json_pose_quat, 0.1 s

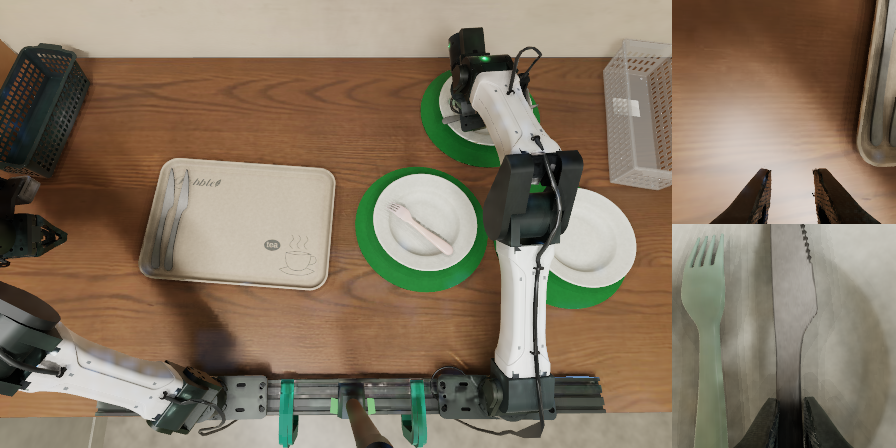R 573 -292 51, 29 -46 -84, -96 -11 -28, 14. L 267 526 121, 27 -24 -93, 0 -97 25, 23. Camera 63 34 785, 33 -1 -95, 0 -100 1
{"right": {"position": [0.573, -0.292, 0.051], "rotation": [0.068, 0.690, -0.664, 0.278], "gripper": 0.014}, "left": {"position": [0.267, 0.526, 0.121], "rotation": [0.124, 0.983, 0.018, 0.135], "gripper": 0.023}}

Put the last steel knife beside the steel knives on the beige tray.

{"right": {"position": [0.560, -0.254, 0.101], "rotation": [0.024, 0.713, -0.634, 0.300], "gripper": 0.008}, "left": {"position": [0.267, 0.526, 0.122], "gripper": 0.022}}
